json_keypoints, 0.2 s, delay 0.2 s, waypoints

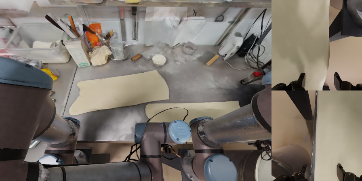R 137 -659 29, 0 0 -100, 100 5 0, 61. L 129 -156 29, 0 0 -100, -100 -4 0, 59. Camera 70 3 753, 46 -1 -89, 0 -100 1
{"right": {"points": [136.2, -659.3, 149.1, 96.5, -661.4, 28.9, 177.0, -657.5, 29.3]}, "left": {"points": [128.9, -155.2, 149.0, 89.1, -157.5, 29.0, 168.5, -153.9, 28.9]}}

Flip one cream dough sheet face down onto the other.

{"right": {"points": [135.3, -659.3, 140.1, 95.6, -660.8, 20.0, 175.7, -657.2, 20.2]}, "left": {"points": [128.5, -154.4, 140.1, 88.6, -156.8, 20.1, 168.3, -152.5, 20.0]}}
